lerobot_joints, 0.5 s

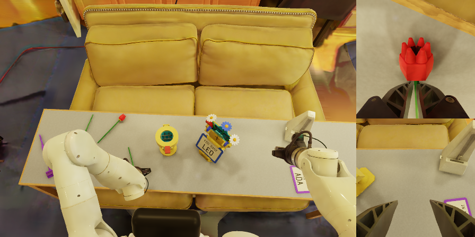R joints -67 37 56 -117 123 40 -6, 386 -434 469, 50 -1 -87, -2 -100 0, 44. L joints -25 -71 73 -127 1 38 -25, 355 201 222, 41 16 -90, -35 94 0, 5. Camera 12 -34 1450, 46 2 -89, 4 -100 -1
{"right_j1.pos": -67.1, "right_j2.pos": 36.7, "right_j3.pos": 55.5, "right_j4.pos": -117.2, "right_j5.pos": 122.9, "right_j6.pos": 40.2, "right_j7.pos": -6.2, "right_grip.pos": 51, "left_j1.pos": -25.4, "left_j2.pos": -70.8, "left_j3.pos": 73.4, "left_j4.pos": -127.1, "left_j5.pos": 1.4, "left_j6.pos": 38.3, "left_j7.pos": -25.3, "left_grip.pos": 6}

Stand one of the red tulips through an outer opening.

{"right_j1.pos": -67.1, "right_j2.pos": 36.7, "right_j3.pos": 55.5, "right_j4.pos": -117.2, "right_j5.pos": 122.9, "right_j6.pos": 40.2, "right_j7.pos": -6.2, "right_grip.pos": 52, "left_j1.pos": -46.1, "left_j2.pos": -54.9, "left_j3.pos": 70.8, "left_j4.pos": -125.4, "left_j5.pos": -13.2, "left_j6.pos": 12.9, "left_j7.pos": -30.7, "left_grip.pos": 0}
